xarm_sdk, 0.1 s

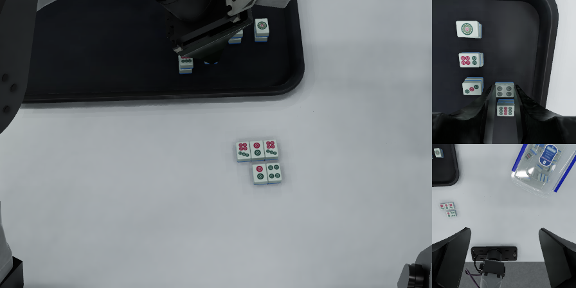R 271 -275 314, 49 0 -87, -1 -100 0, 87. L 347 -6 43, 6 -55 -83, -100 -8 -1, 22. Camera -114 -1 717, 43 -1 -90, 0 -100 1
right.set_servo_cartesian([271.1, -275.2, 313.7, -179.9, -29.1, -0.6])
right.set_gripper_position(850)
left.set_servo_cartesian([347.3, -5.9, 43.4, -179.0, -33.5, -85.7])
left.set_gripper_position(216)

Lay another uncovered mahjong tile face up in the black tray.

right.set_servo_cartesian([270.9, -275.0, 313.8, -179.9, -29.1, -0.6])
left.set_servo_cartesian([344.9, -5.8, 34.7, -180.3, -34.3, -85.3])
left.set_gripper_position(113)
